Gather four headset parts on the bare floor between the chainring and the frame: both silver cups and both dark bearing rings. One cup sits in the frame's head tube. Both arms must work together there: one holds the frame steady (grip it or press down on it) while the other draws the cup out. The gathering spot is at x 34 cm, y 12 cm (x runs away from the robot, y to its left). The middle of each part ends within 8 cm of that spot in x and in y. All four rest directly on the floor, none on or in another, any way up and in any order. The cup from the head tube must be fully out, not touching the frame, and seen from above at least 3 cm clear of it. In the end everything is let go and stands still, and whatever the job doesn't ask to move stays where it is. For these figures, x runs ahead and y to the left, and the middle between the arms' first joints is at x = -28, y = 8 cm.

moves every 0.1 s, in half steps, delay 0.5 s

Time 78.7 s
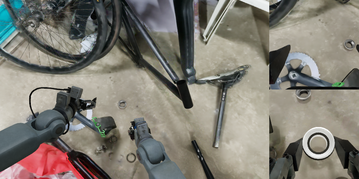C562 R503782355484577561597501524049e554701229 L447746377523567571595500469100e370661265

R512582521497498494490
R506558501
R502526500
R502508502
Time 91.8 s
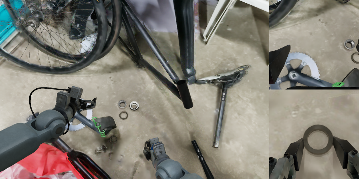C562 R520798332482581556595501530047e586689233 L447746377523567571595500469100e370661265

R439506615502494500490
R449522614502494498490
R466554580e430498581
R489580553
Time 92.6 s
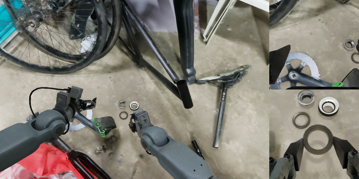C562 R501785363476579556593502537047e572690254 L447746377523567571595500469100e370661265

R498500502500500500515
R496498502500500500516
R496498500500500500513
R496500500
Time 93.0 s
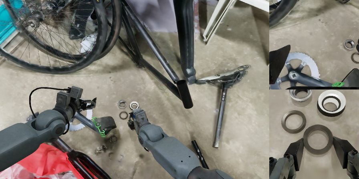C562 R501798367477580556593501536047e564691262 L447746377523567571595500469100e370661265

hold
hold
hold
hold
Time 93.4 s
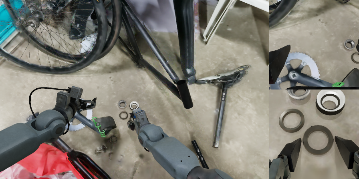C562 R501798367478580556593501536059e563691262 L447746377523567571595500469100e370661265

hold
hold
hold
R503474494
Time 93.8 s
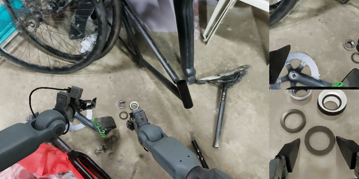C562 R501798367477580556593501536061e564691261 L447746377523567571595500469100e370661265

R505450485
R509422469504504504510
R511406453507506505510
R516406436511512507527
R519410430515518507522
R513432430513514507526
R510450443509510507515e539492446
R505474469504506504509e524492476
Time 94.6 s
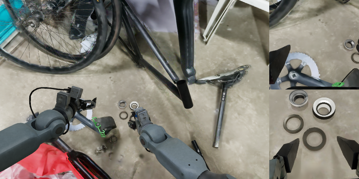C562 R504787364480579558594500534066e571690256 L447746377523567571595500469100e370661265

R497492486
R493500493
R497500494
R498500496
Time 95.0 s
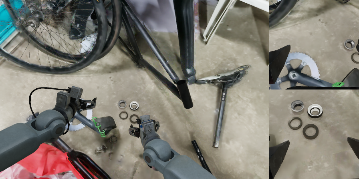C562 R510771352484573567597500523096e582690241 L447746377523567571595500469100e370661265

R500502496
hold
hold
hold
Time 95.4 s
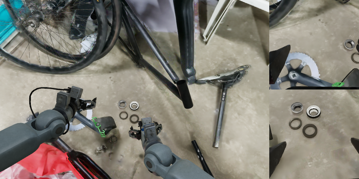C562 R510769350485572568598500522102e585689239 L447746377523567571595500469100e370661265

hold
hold
hold
hold
hold
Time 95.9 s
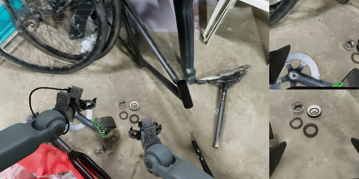C562 R510769349485572568598501522102e585689239 L447746377523567571595500469100e370661265

hold
hold
hold
hold
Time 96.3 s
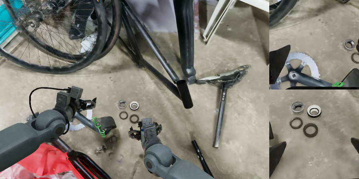C562 R510769349485572568598501522102e585689239 L447746377523567571595500469100e370661265

hold
hold
hold
hold
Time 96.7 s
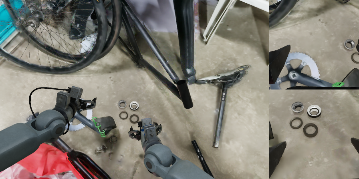C562 R510769349485572568598501522102e585689239 L447746377523567571595500469100e370661265

done
